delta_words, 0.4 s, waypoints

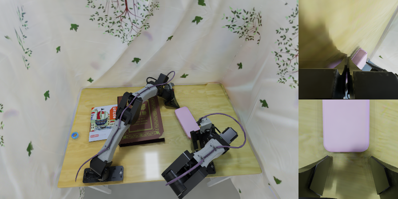R 249 879 336, -25 68 69, 94 0 34, 80. L 157 898 557, 78 62 -10, 62 -78 1, 0. Camera 908, -2 83 56, 100 3 0

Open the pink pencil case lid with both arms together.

R left 5 down 6 near 1 ccw 1 tipleft 1 L left 1 down 4 away 1 tipaway 1 ccw 1 tipleft 2
